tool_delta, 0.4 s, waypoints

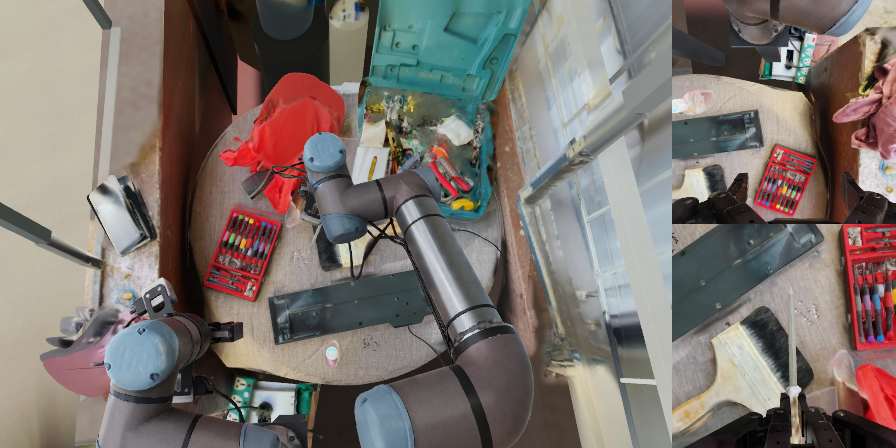R -18 1092 355, 0 100 -2, -93 1 36, 9. L -232 887 61, -1 98 18, -100 0 -5, 87. Camera 1223, 0 96 28, 100 -1 0

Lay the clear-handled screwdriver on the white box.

R354428497500503480491 L500500499500501500501
